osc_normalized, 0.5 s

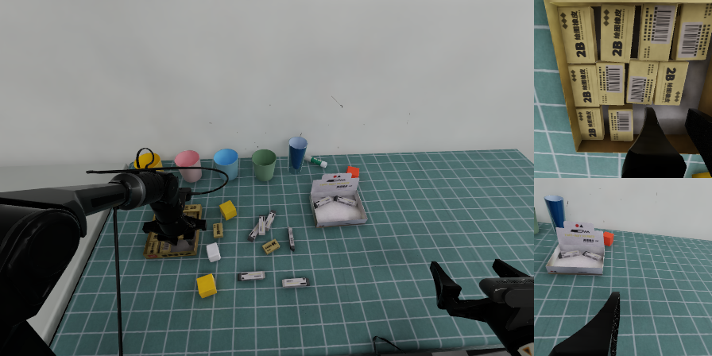R 177 -318 177, 93 -10 -35, -5 -99 15, 100. L 328 255 25, 0 0 -100, 2 -100 0, 35. Camera 25 49 603, 66 -3 -75, -3 -100 1

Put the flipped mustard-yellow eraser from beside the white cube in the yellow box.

[0.000, 0.000, 0.000, 0.000, 0.000, 0.000, -1.00, 0.115, -0.247, 0.169, -0.013, -0.012, 0.084, 0.30]
